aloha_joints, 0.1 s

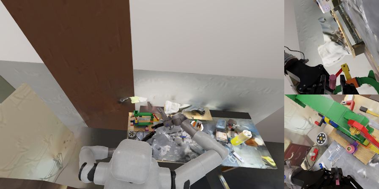R joints 95 60 -107 -100 103 48 19, 412 -115 160, 4 67 -74, 61 -61 -51, 5. L joints -34 29 91 -103 79 38 0, 376 -127 140, 69 -72 3, 34 28 -90, 31. Camera -102 -39 1193, 65 4 -76, 8 -100 2
[-0.593, 0.513, 1.582, -1.798, 1.379, 0.664, -0.009, 0.45, 1.653, 1.053, -1.867, -1.738, 1.791, 0.844, 0.326, 0.08]

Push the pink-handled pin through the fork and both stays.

[-0.593, 0.502, 1.580, -1.791, 1.383, 0.671, -0.018, 0.32, 1.653, 1.053, -1.867, -1.738, 1.791, 0.844, 0.326, 0.00]
